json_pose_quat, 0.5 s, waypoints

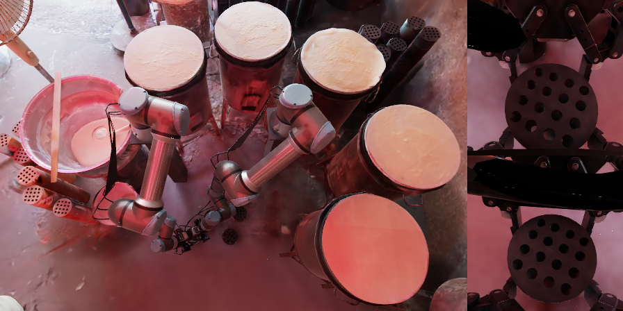R -399 167 68, -17 38 -91, 90 43 1, 82. L -429 229 69, 18 -38 -90, -90 -43 0, 85. Camera -571 -51 1834, 37 -1 -93, -3 -100 0
{"right": {"position": [-0.399, 0.167, 0.068], "rotation": [0.178, -0.522, -0.826, -0.116], "gripper": 0.082}, "left": {"position": [-0.429, 0.229, 0.069], "rotation": [0.117, 0.824, -0.522, 0.184], "gripper": 0.085}}

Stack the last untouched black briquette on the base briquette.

{"right": {"position": [-0.401, 0.169, 0.076], "rotation": [0.179, -0.521, -0.826, -0.117], "gripper": 0.060}, "left": {"position": [-0.429, 0.229, 0.076], "rotation": [0.117, 0.825, -0.522, 0.184], "gripper": 0.060}}
